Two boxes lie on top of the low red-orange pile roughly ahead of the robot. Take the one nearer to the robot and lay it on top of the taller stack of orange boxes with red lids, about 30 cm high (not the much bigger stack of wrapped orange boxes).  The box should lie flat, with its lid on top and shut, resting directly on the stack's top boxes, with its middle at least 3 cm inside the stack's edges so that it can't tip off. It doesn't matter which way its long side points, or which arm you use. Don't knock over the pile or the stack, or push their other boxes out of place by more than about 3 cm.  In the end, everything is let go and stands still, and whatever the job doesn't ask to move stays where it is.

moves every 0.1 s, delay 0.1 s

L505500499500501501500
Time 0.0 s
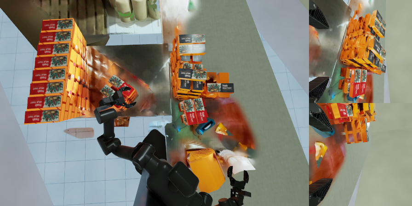C580 R671815179528523593595504470106e574794088 L464780313575557532537503407105e424781219

L510500498
L523501495501504503500
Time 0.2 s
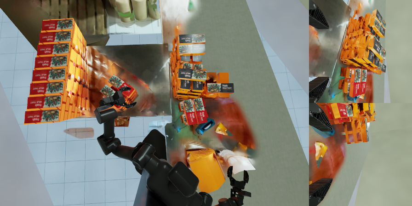C580 R671815179528523593595504470106e574794088 L466780312575558531537503407105e424781219

L534502493502507504500e493491499
L547504490504512506500e492488503
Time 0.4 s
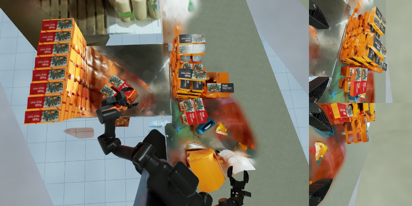C580 R671815179528523593595504470106e574794088 L473780312575559529532506406105e423780219

L553508487504514509500
L560511485504517511500
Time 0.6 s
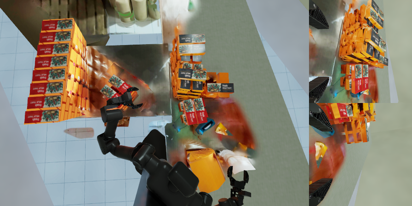C580 R671815179528523593595504470106e574794088 L486782309573564522519512403105e422777223

L562512485505519512500
L561515485505521512500
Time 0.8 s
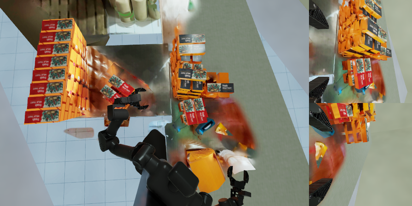C580 R671815179528523593595504470106e574794088 L496783307571569517508516402105e421774227

L560517485506522513500
L558520486506523514500
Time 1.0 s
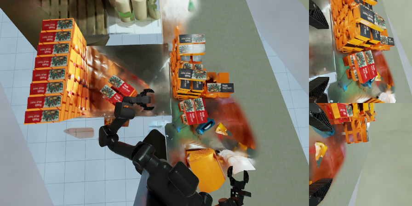C580 R671815179528523593595504470106e574794088 L508787304566574509491520402105e421769235

L557521486506524514500
L554523486506524514500
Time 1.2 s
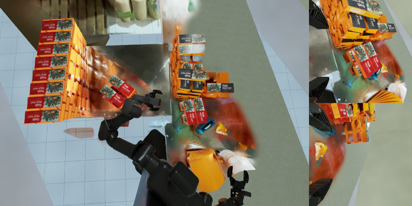C580 R671815179528523593595504470106e574794088 L521791301559580502472523407105e423761246

L552525487506523515500
L550528488506523515500
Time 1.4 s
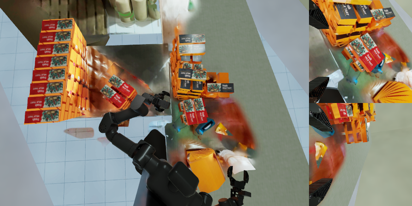C580 R671815179528523593595504470106e574794088 L533795298551586496455524414105e429745257

L546530490507523516500
L543534492507522517500
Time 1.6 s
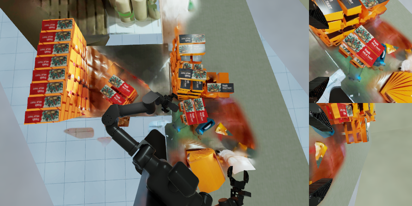C580 R671815179528523593595504470106e574794088 L544800296542591494438523425105e441724268

L545538489507522516500
L547540488506522514500
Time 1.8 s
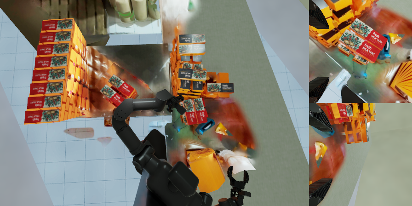C580 R671815179528523593595504470106e574794088 L553807295530595493425519437105e460712274

L547541488505521514500
L545544490505519513500
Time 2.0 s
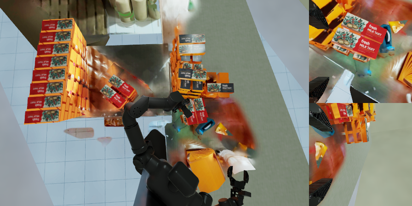C580 R671815179528523593595504470106e574794088 L563815293519598493414513450105e478710278

L544546489505518511500
L538549491504516510500
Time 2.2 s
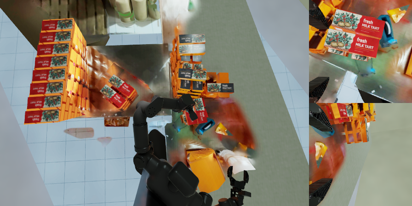C580 R671815179528523593595504470106e574794088 L572824291510599495407508463105e495713279

L535551491504514509500
L525549494503509506500
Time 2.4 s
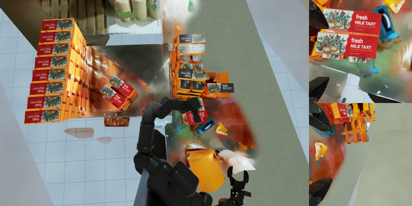C580 R671815179528523593595504470106e574794088 L579835289503600498404502473105e507720277

L518545494501506504500
L510537498500502502500
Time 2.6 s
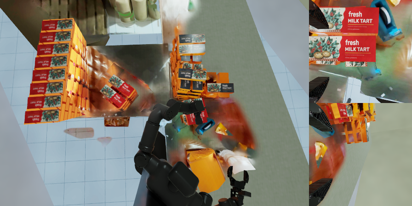C580 R671815179528523593595504470106e574794088 L583844288500600499402500478105e515727276

L506530498
L503520500
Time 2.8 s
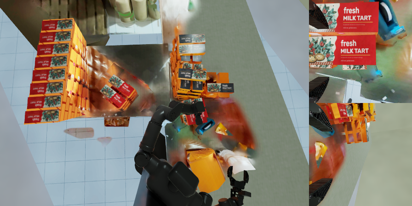C580 R671815179528523593595504470106e574794088 L585850288500600499402499478105e518732275

L501513499
L501505500e497510502
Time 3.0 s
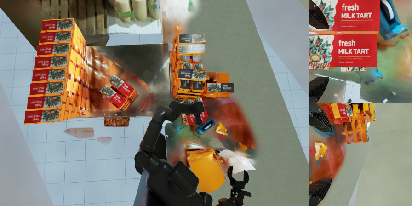C580 R671815179528523593595504470106e574794088 L585853288499600499402499478105e518735275

L501502500e496507502
hold
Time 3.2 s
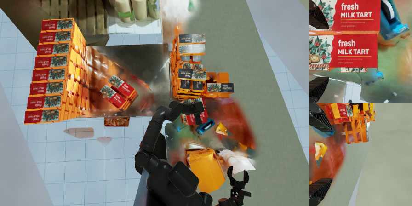C580 R671815179528523593595504470106e574794088 L585853288500600499402499478105e518736275

hold
hold
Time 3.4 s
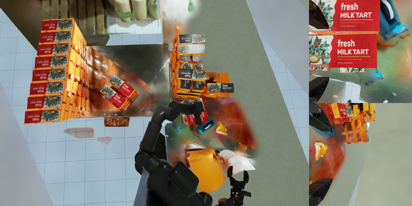C580 R671815179528523593595504470106e574794088 L585853288500600499402499478105e518737275

hold
L499504500
L499507500
L499510500
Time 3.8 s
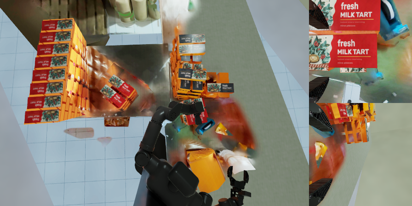C580 R671815179528523593595504470106e574794088 L585854288500600499402499478105e518737275

L499510500
L498510500500499500500
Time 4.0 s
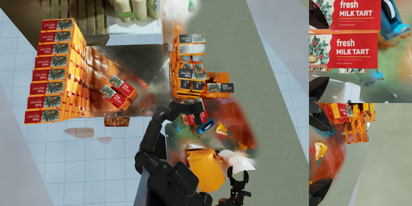C580 R671815179528523593595504470106e574794088 L585856288500600499402499478105e518739275

L499510500e497512501
L499511500e497514501
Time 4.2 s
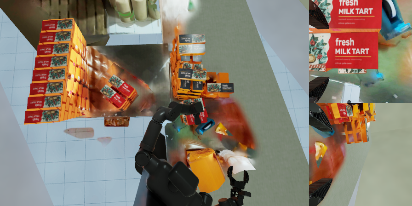C580 R671815179528523593595504470106e574794088 L585858288500600499403499478105e518741275

L499511498
L500509499
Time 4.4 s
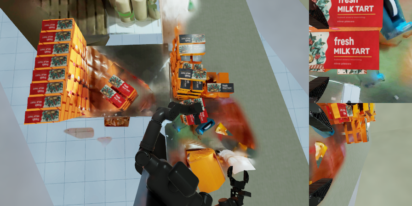C580 R671815179528523593595504470106e574794088 L584860288499600499403499477105e518743275

L501508500
L498508499
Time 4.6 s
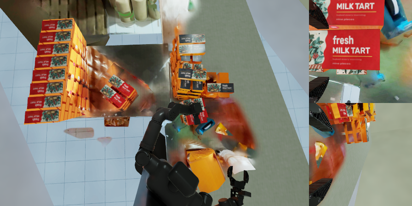C580 R671815179528523593595504470106e574794088 L584862288499600499403499477105e518744275

L494507498
L495504499
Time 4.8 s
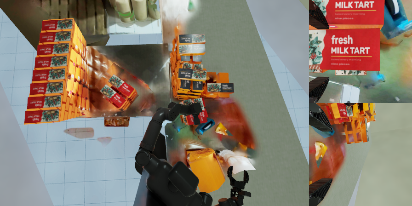C580 R671815179528523593595504470106e574794088 L584863288500600499403500477105e518745275

L494505499e494507502
L493508498e493509502
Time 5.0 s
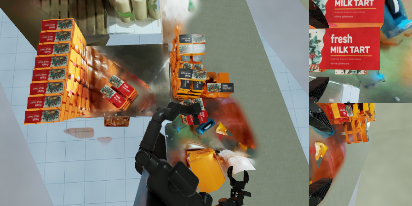C580 R671815179528523593595504470106e574794088 L583864288500600499403500478105e517746275

L494507496499499501467
L497503497499500501467
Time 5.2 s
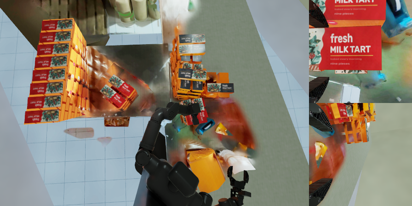C580 R671815179528523593595504470106e574794088 L582865288500600499403500477102e516747275

L498501499500500500471
L498501499500500500484
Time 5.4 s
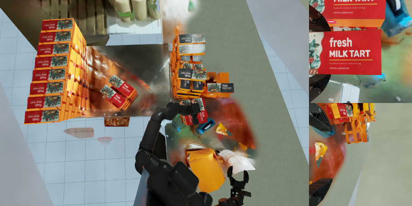C580 R671815179528523593595504470106e574794088 L582865288500600499403500477087e516747275

L498501499500500501486
L498501499500500501486
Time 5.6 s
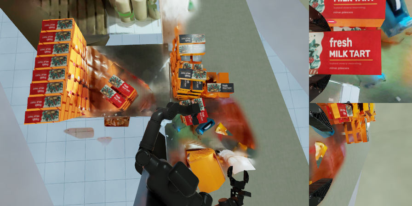C580 R671815179528523593595504470106e574794088 L582865287500600499403500477087e516747275

L498501499500500500486
L498501499
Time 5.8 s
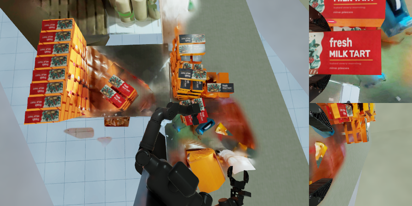C580 R671815179528523593595504470106e574794088 L582865287500600499403500477087e516747275

L498501499
L499501499
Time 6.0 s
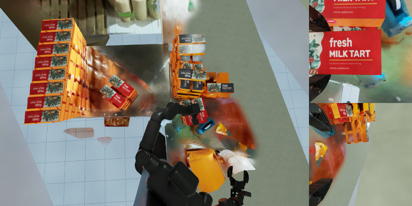C580 R671815179528523593595504470106e574794088 L582865287500600499403500477087e515747275

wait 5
L499496500
L499491500
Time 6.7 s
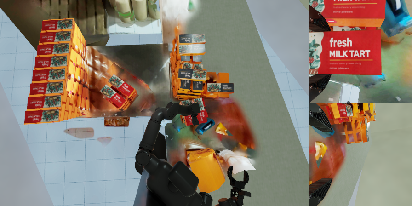C580 R671815179528523593595504470106e574794088 L581865287500600499403499477087e515746276

L498478501
L498467504
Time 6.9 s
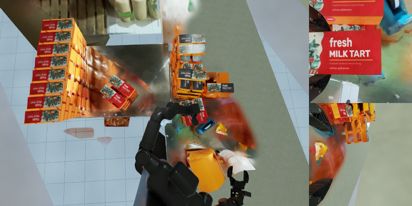C580 R671815179528523593595504470106e574794088 L580862286499600498403498477087e514744276

L496463506
L495464505
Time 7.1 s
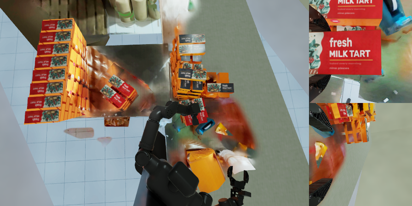C580 R671815179528523593595504470106e574794088 L579855287499600498403499477087e511739278

L496473505
L498482504
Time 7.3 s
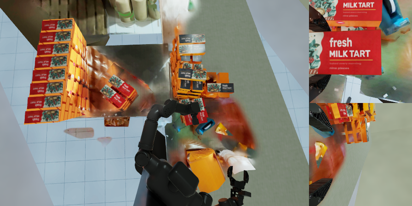C580 R671815179528523593595504470106e574794088 L577850288499600499403499477087e508735279

L499490503
L501495502
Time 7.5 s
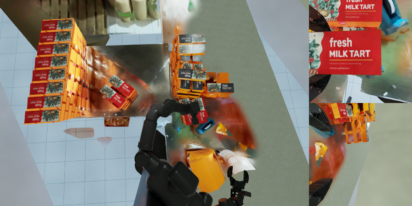C580 R671815179528523593595504470106e574794088 L577848288499600499403499477087e507734279

L502497502
L502497502
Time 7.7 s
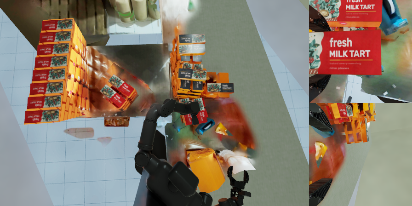C580 R671815179528523593595504470106e574794088 L577848288499600499403499477087e507734279

L502497502
L502497501
L502497502
L502497501
L502497501
L502497501
L502498501
L502498501
L502498501
L502498501
L502498501
L502498501
hold
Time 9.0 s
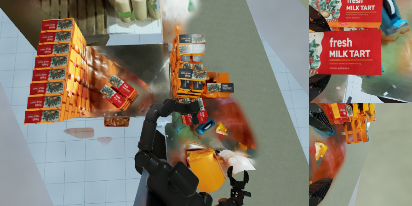C580 R671815179528523593595504470106e574794088 L577847288500600499403499477087e507734279

hold
hold
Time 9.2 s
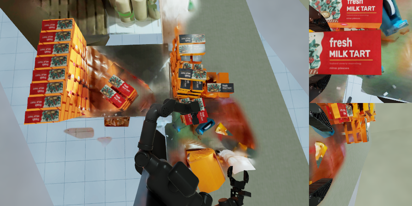C580 R671815179528523593595504470106e574794088 L577847288500600499403499477087e507733279

hold
L500495500
L500489500
L499475500500498500490
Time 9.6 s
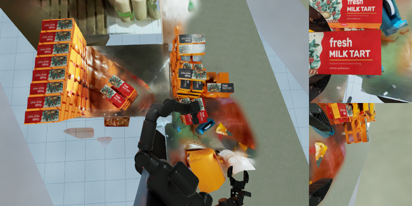C580 R671815179528523593595504470106e574794088 L577845288499600499403499477087e506732280

L498465499500496500490
L491451500500492499490
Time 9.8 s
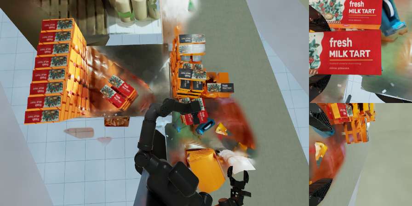C580 R671815179528523593595504470106e574794088 L576838288499600499404499474087e504728280

L482444501500489499490
L467448506501486500490
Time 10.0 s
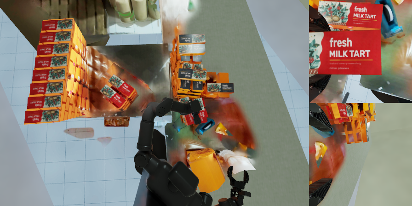C580 R671815179528523593595504470106e574794088 L572827288499600498406499465087e498722280

L456456507501483500490
L444468509500481500490e441488499
